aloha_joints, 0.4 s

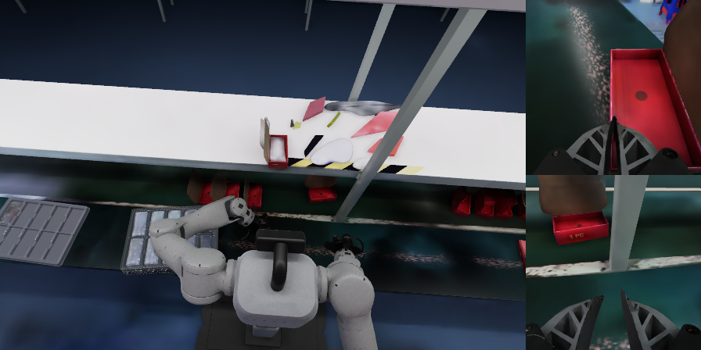R joints -144 -73 103 -136 25 31 -12, 299 -303 132, 78 -12 -62, -13 -99 4, 23. L joints 47 -46 -11 -89 -22 0 -53, 285 -8 66, -25 -72 -65, -94 33 0, 3. Camera -174 42 1321, 54 2 -84, 7 -100 2
[0.826, -0.809, -0.184, -1.560, -0.377, 0.006, -0.922, 0.03, -2.510, -1.272, 1.797, -2.380, 0.434, 0.548, -0.217, 0.28]

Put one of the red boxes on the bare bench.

[0.824, -0.815, -0.181, -1.556, -0.367, 0.009, -0.932, 0.00, -2.510, -1.272, 1.797, -2.380, 0.434, 0.548, -0.217, 0.29]
